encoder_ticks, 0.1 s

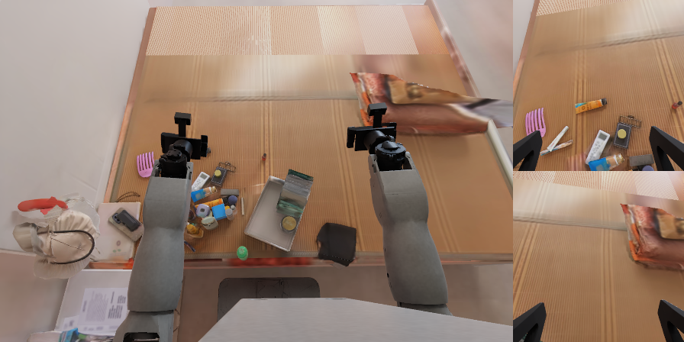R joints 5 -8 0 99 0 -40 -1, 611 -289 522, 81 -9 -58, 0 -99 15, 89. L joints -6 9 0 -98 0 40 1, 595 281 499, 79 6 -61, -3 -99 -14, 89. Torso joints -135. Base. Camera 161 61 1208, 40 0 -91, -1 -100 0
2100,1952,2047,3169,2049,1595,2041,89,1980,2147,2043,934,2047,2503,2056,89,-135,0,0,2048

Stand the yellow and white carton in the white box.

2100,1952,2047,3169,2049,1595,2041,89,1980,2147,2043,934,2047,2503,2056,89,-135,8,-6,2048
